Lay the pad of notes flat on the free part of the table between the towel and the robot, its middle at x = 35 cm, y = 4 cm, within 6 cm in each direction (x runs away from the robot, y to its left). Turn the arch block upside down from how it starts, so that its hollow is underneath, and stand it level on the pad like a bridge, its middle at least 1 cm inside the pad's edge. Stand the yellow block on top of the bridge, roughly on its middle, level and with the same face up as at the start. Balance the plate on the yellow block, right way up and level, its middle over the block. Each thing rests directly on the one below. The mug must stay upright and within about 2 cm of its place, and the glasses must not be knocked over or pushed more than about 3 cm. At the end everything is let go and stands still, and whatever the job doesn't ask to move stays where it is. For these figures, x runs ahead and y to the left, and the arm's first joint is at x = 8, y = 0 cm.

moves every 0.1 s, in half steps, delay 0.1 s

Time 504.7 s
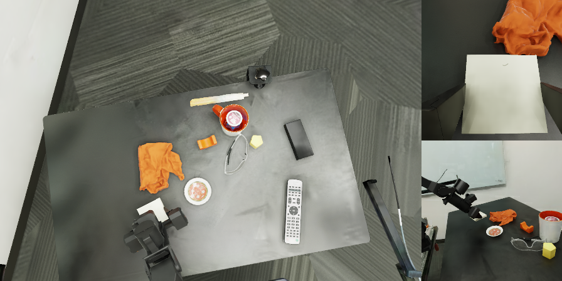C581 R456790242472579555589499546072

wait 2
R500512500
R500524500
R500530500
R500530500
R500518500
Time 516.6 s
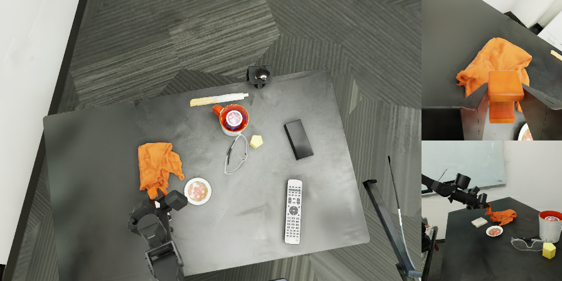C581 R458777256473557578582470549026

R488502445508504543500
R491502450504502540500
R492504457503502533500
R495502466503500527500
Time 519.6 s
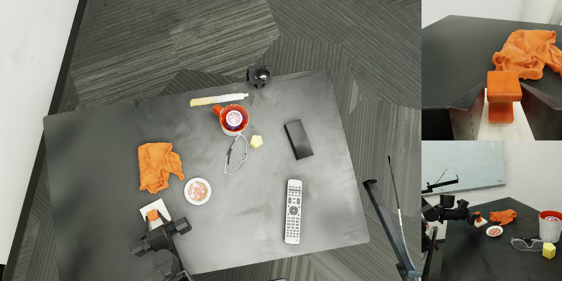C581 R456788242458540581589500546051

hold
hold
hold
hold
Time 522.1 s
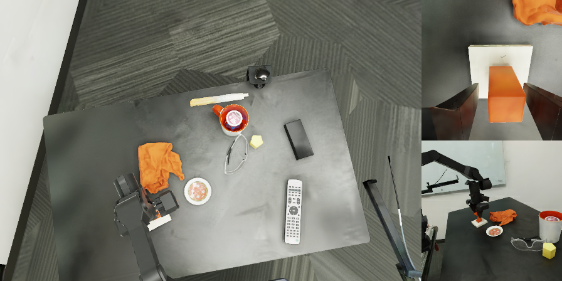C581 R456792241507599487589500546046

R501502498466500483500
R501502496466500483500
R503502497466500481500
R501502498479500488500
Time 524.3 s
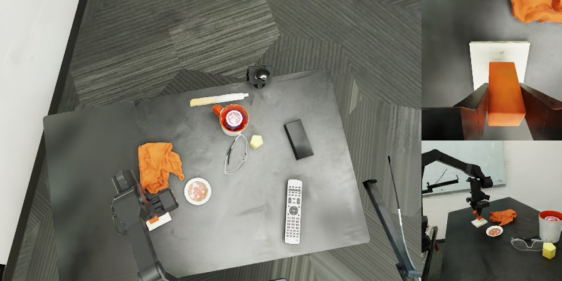C581 R456788241505599491589500546026

R497500501536500518500
R499500504536500518500
R499500504536500518500
R499500502534500519500
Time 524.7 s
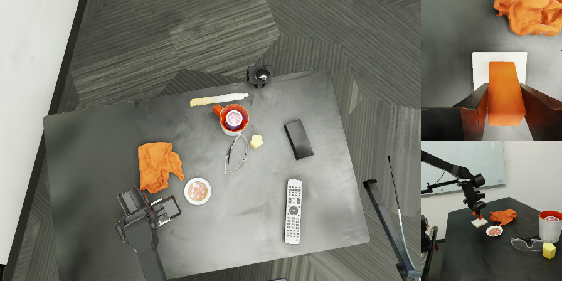C581 R456788242490598519589500546026

R497500501534500519500
R497502501536500518500
R499504502536500518500
R500506500534500519500
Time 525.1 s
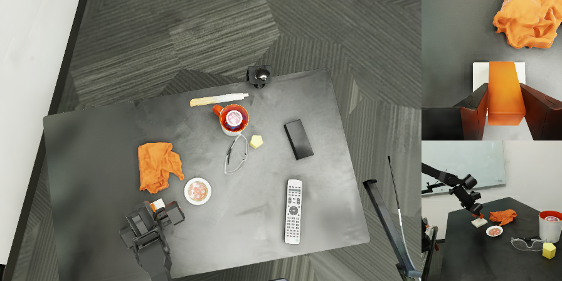C581 R456789242480590539589500546026

R499504502534500519500
R500506500536500518500
R500504500536500518500
R500506500534500517500
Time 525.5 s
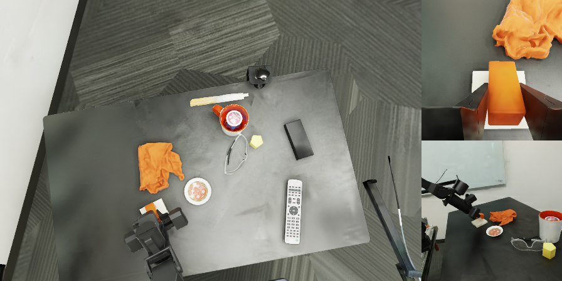C581 R456790242469574559589500546026

R500506500534500519500
R500510500534500519500
R501516498534500517500
R501518498526500512500
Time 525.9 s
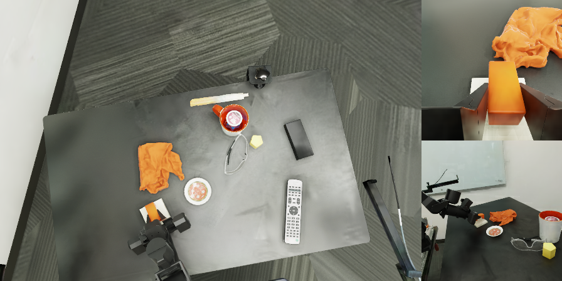C581 R456792243461554575589500546026

R501520498516500508500
R501514498505500504522
R501504498502500501522
R500502500498500499513
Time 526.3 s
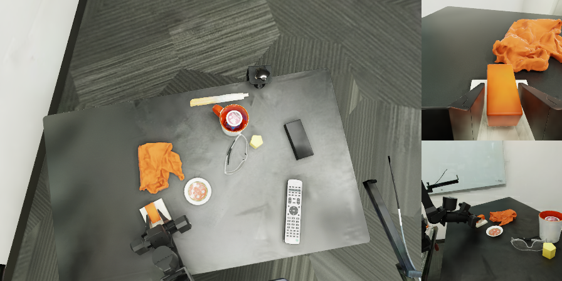C581 R456794243458543580589500546043

hold
hold
hold
hold
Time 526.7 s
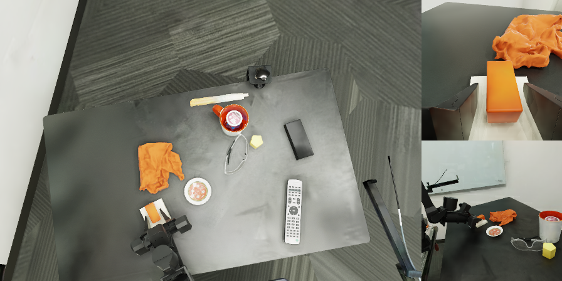C581 R456794243459544580589500546047

R501478498491500495500
R501452498484500492500
R504452495475500487500
R505456493473500486500
R505462493471500485506
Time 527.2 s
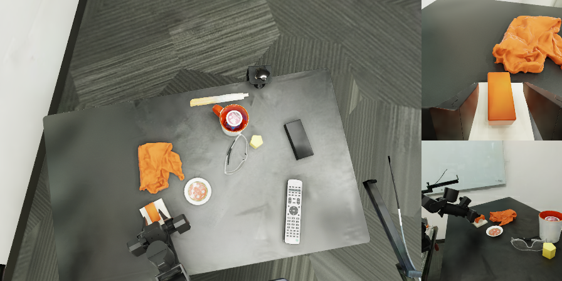C581 R456787242462556573589500546047

R506468489469500485506
R504470489471500485507
R507470488471500485500
R503482492482500491500
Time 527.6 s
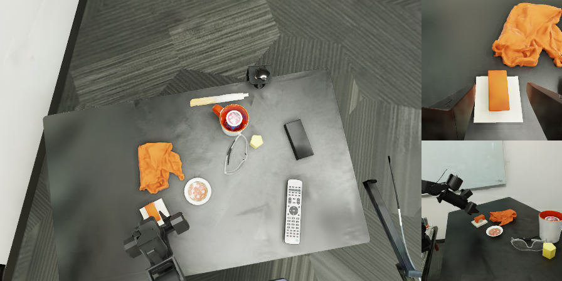C581 R457780240469573560589500546054

R501494496493500495500
hold
hold
hold
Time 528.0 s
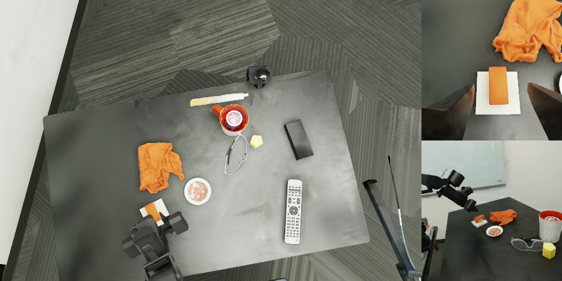C581 R457779239471578556589500546056

hold
R503498510500502500500
R514492533502508501500
R528486562502518501500
R547482592504526501500
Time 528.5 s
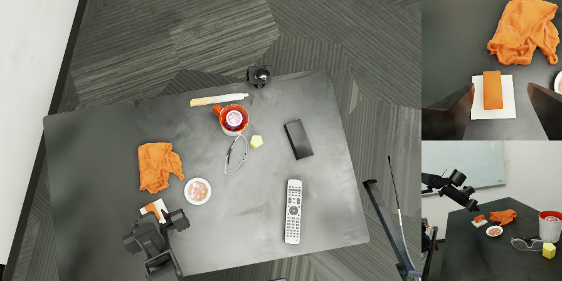C581 R459778244474577557591500542056

R570482615506532502500
R595488631506536502500
R622496637506540502500
R646504635506544500500
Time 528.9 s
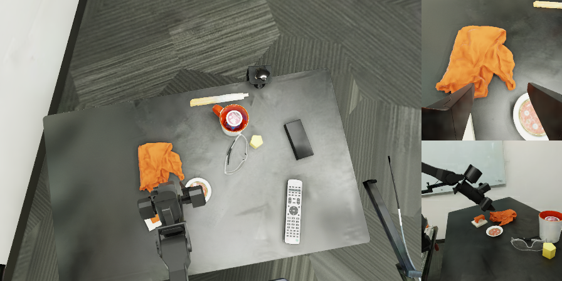C581 R475776267487575564598500520056

R670512624506544500500
R683522606504542500500
R687530584504538500500
R675534562504534500500
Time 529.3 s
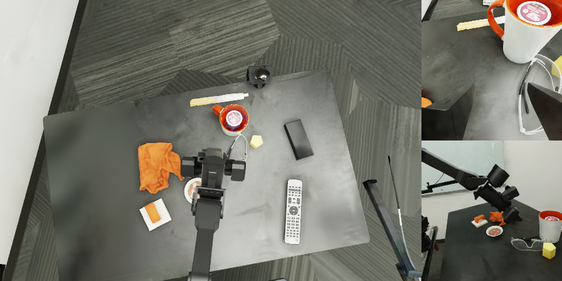C581 R509779290507573568599500489056

R654534540504530500500
R618528522503522499500
R571516511503512499500
R528506504
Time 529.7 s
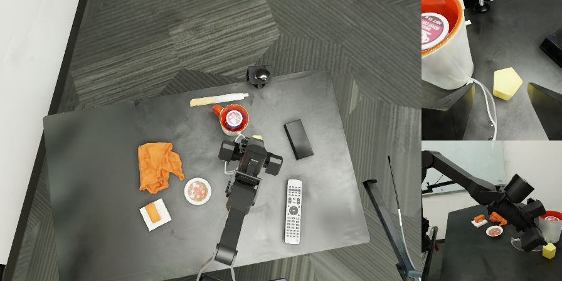C581 R537786298520572567596500471056

R504500501
hold
hold
hold
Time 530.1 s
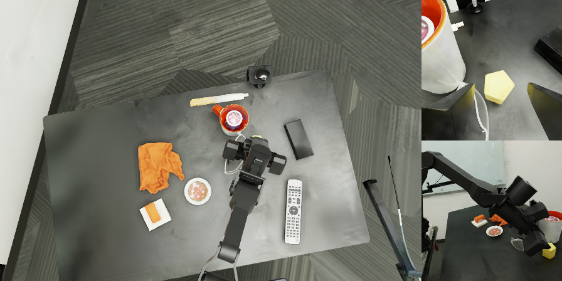C581 R538787298521571567595500470056

hold
R503506503
R504510506
R502512505
R500510504
R500508504
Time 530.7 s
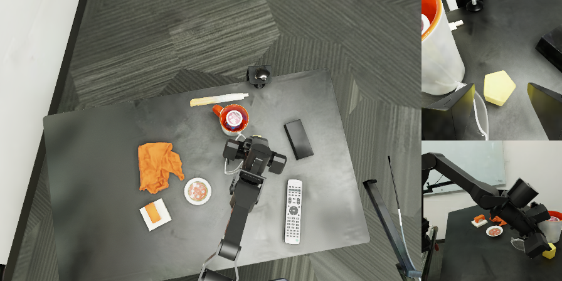C581 R539789299521571567595500470056

R500508504
R500506504
R500508504
R500508504
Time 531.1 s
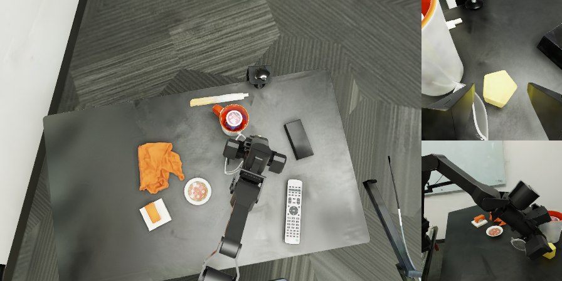C581 R539790299521571567595500470056

R500508504
R500506504
R500506504
R500506504
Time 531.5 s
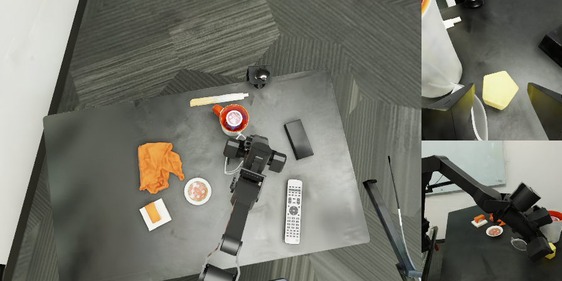C581 R539791300521571567595500470056

R500508504
R500508504
R500508504
R500506504
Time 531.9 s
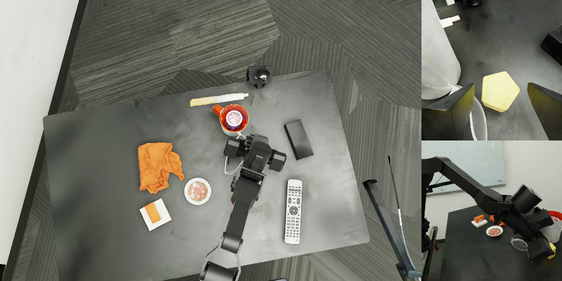C581 R540793301521571567595500470056

R499502502
hold
hold
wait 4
R500500500500502500474
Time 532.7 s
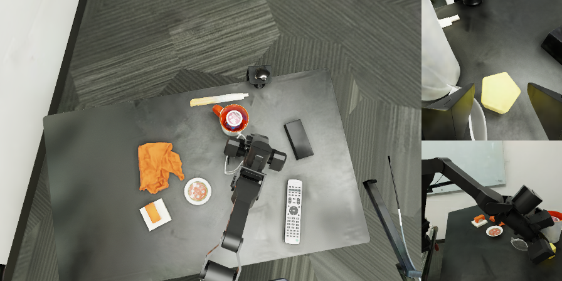C581 R540793301521571567595500470056

R500500500500502500474
R508482495500500500487
R514464490500500500495
R533444480500500500495
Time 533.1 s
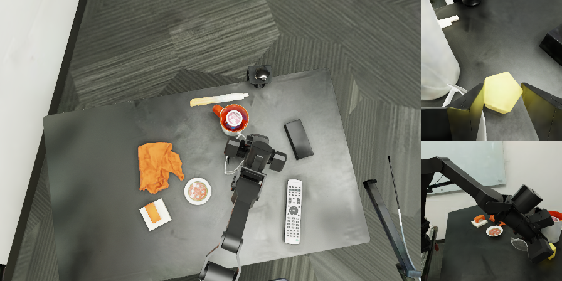C581 R541790300521571567595500470035

R545438472501500498495
R531460479501500498505
R508486495
R495502502
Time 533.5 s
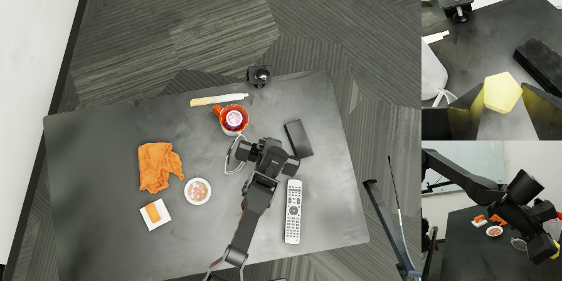C581 R547782297522571567595499470035

hold
hold
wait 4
R487496500500498500500
R449490498500492500500
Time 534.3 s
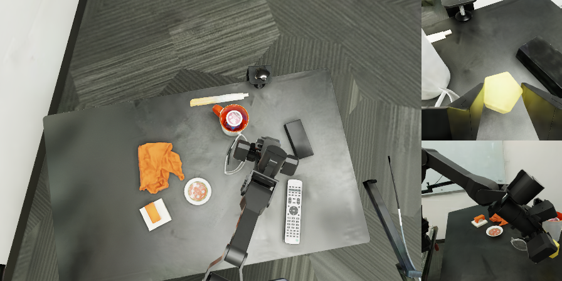C581 R546782297521571567596500471035

R398480494500482500500
R351472483499474502500
R319470465499468502500
R299474443500462500500
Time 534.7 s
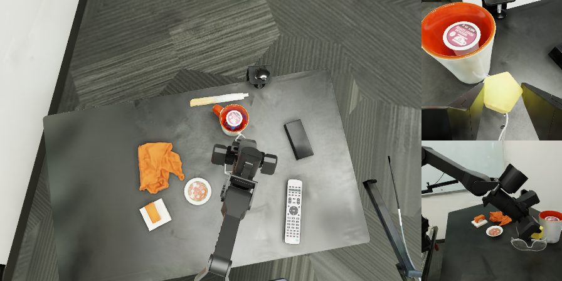C581 R524778295511571569599500484035

R294480418500458500500
R303488393500456500500
R320496376500456500500
R346506369500458500500
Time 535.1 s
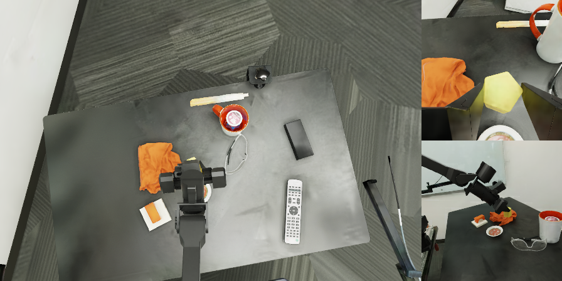C581 R479774274487571569598500518035

R376514369500460500500
R403520377498464499500
R430520395498470499500
R452518421500478500500
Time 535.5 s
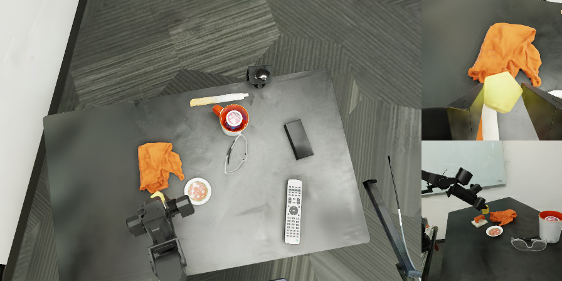C581 R458777250471571563591500542035

R477512453502488501500
R492504482
hold
hold
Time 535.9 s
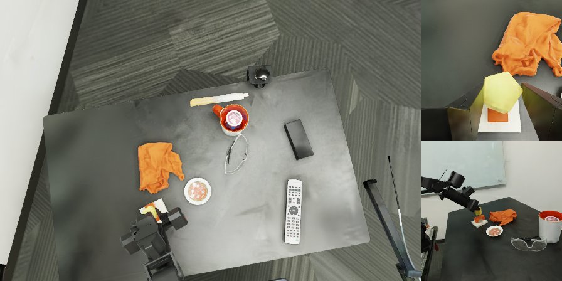C581 R455778244467571562588500547035

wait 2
R500508500
R500520500
R500522500
R500520500
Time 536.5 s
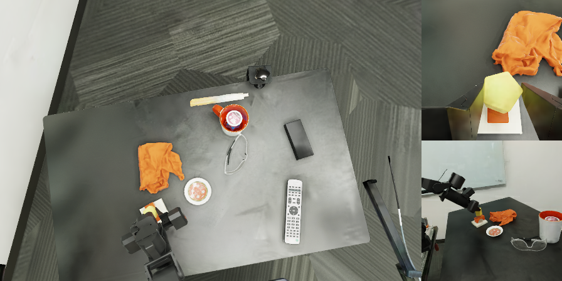C581 R455780244467571563588500547035

R500516500
R500514500
R500506500500500500526
R500504500498500499526
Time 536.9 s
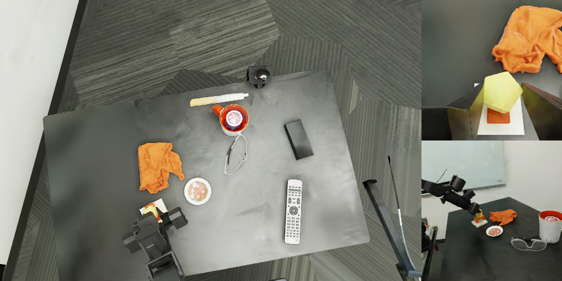C581 R455783244467571563588500547040

R501502498498500499515
hold
hold
hold
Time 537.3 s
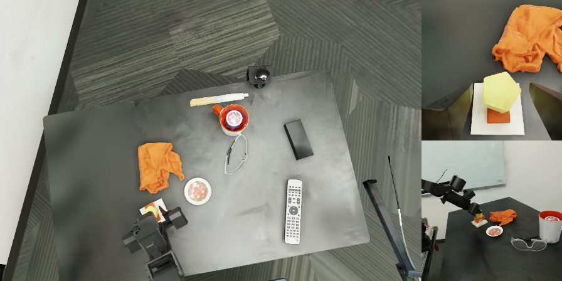C581 R455783244467571562588500547059

hold
R498474499
R500446500
R501420498
R501410496
R501442498
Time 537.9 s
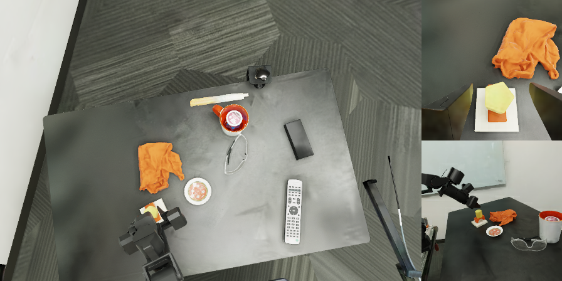C581 R455772244467571562589500547059

R500480500
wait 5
R502502501499502502500
R511508504495510507500
R522518510491520514500
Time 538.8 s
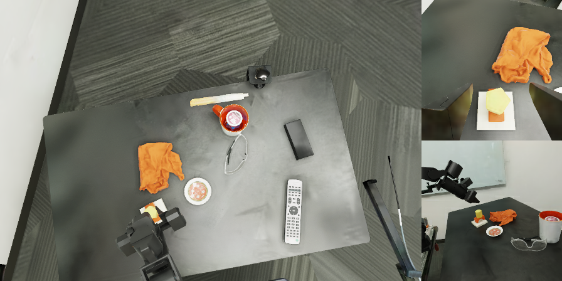C581 R456767244468571563590501544059

R533526514485530522500
R543532516481540527500
R549538516477546532500
R556540516476552536500
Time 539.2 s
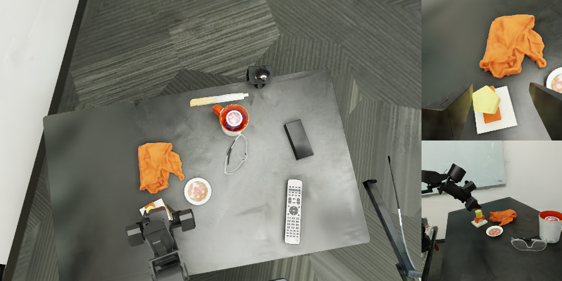C581 R463772247471573562596519522059

R562544512476558542500
R565544509475560544500
R566544505477562545500
R566542501479562546500
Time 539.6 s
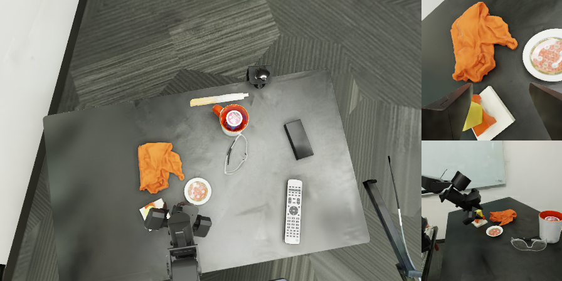C581 R476780249476575561586545478059

R563540496480560544500
R558538494482556542500
R552534491485552539500
R545530489487546536500
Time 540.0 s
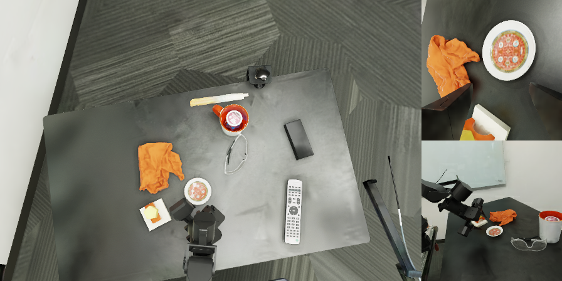C581 R489789248480576561548562438059

R538522490490538528500
R526516493492528521500
R515510495496516511500
R505504498498506506500
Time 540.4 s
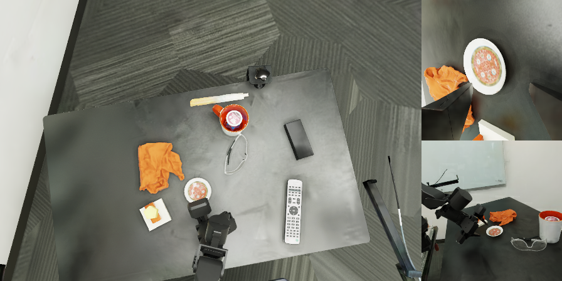C581 R495792246481577561524564427059

hold
hold
hold
hold
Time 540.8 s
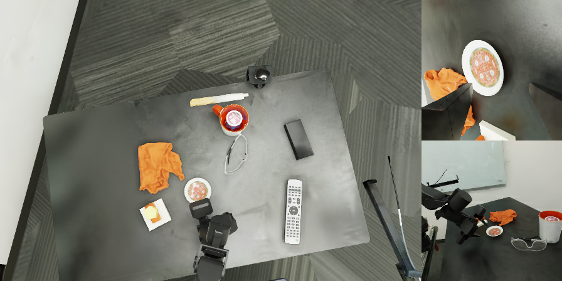C581 R495792246481577561523564427059

R499506504500500500460
R497510509500500500460
R497514509500500500473
R498512510500502500494
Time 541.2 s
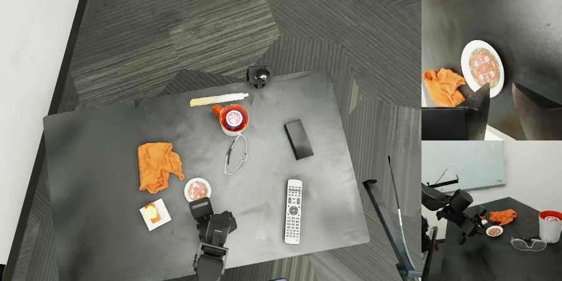C581 R494794247481577561523564427016

R497508508500500500509
R498508506
R498508506
R498508506
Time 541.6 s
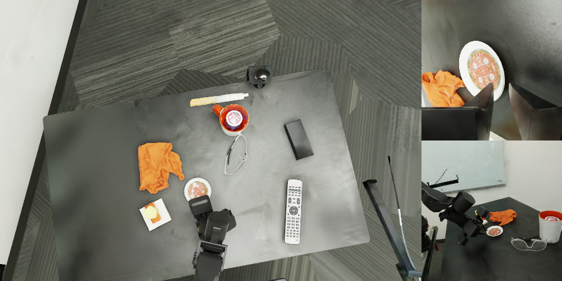C581 R494796249481577561523564426016

R498508506
R498508506
R498506506
R499504504
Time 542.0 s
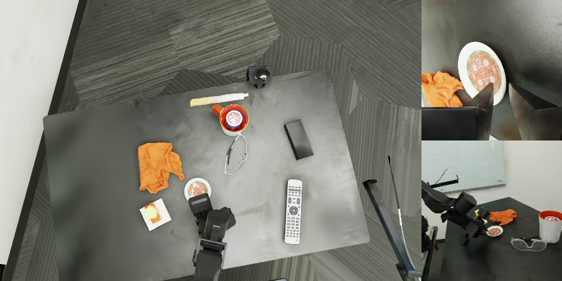C581 R494797250481577561523564427016

R497504503
R499506504
R498508506
R498506506
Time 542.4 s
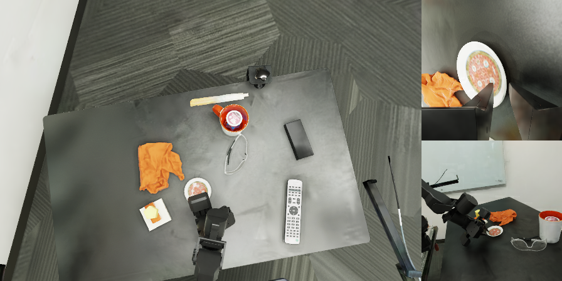C581 R493798251481577561523564427016

R498506506
R498508506
R498508506
R500504504
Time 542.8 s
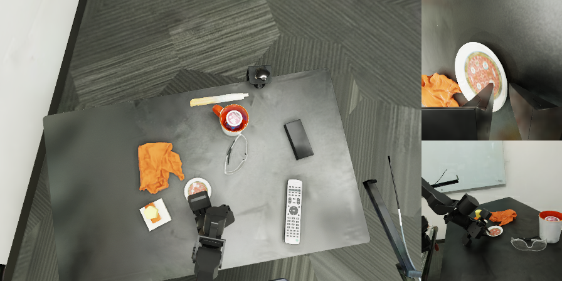C581 R493800252481577561523564427016

R500500500
hold
hold
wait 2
R500500500500500500484
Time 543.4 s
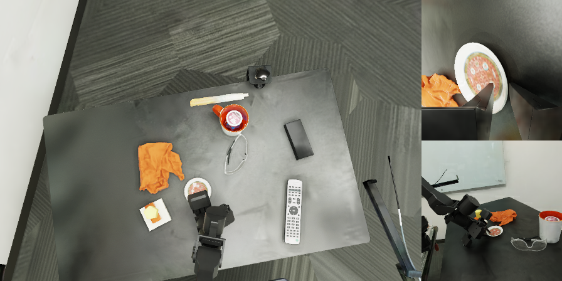C581 R493800252481577561523564427016

R500500500500500500484
R491474495500500500495
R481452489
R465424485
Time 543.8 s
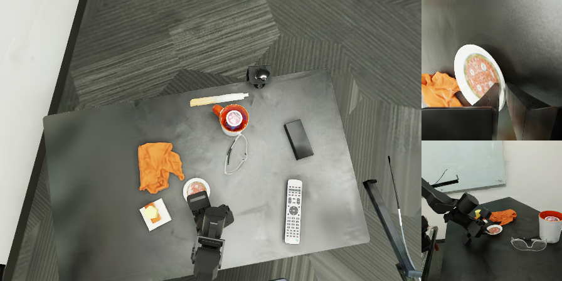C581 R492797251481577561523564426005

R456412480
R451406476
R453404476
R473442486
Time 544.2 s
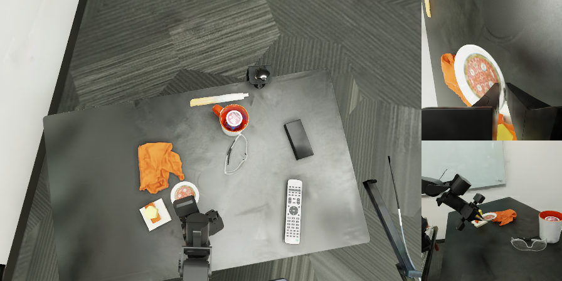C581 R483780247481577561524564427005

R491480495
hold
hold
hold
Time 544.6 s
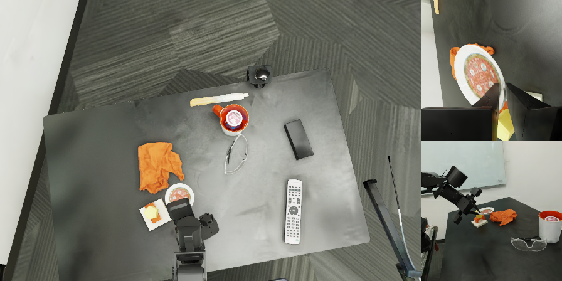C581 R481775246481577561523564426005

R486498497501498503496
R451498484499490504496
R414498466499480504496
R399498450498476506496
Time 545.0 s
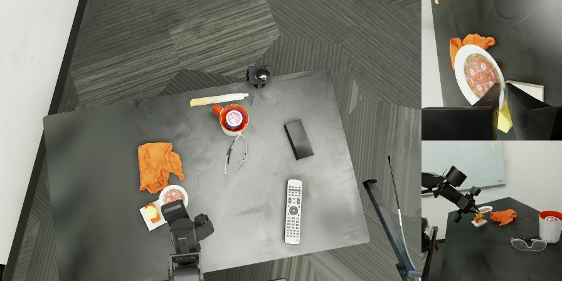C581 R475775244477577560526564428005

R409500447498478506496
R442498462499486504496
R476498483
R497500497
